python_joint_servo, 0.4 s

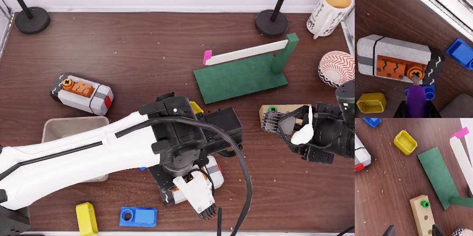R joints 38 59 53 -44 -1 -46, 227 -221 210, 50 40 -77, 86 -22 45, 41. L joints -70 127 122 -85 0 77, 149 -1 139, 0 -1 -100, -55 84 0, 22. Camera 3 0 723, 43 0 -90, 0 -100 0
right.servo_j([0.660, 1.035, 0.933, -0.764, -0.013, -0.795])
right.gripper.move(0.041)
left.servo_j([-1.219, 2.217, 2.131, -1.478, 0.002, 1.344])
left.gripper.move(0.022)

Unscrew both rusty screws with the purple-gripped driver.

left.servo_j([-1.221, 2.238, 2.125, -1.465, 0.004, 1.341])
left.gripper.move(0.000)
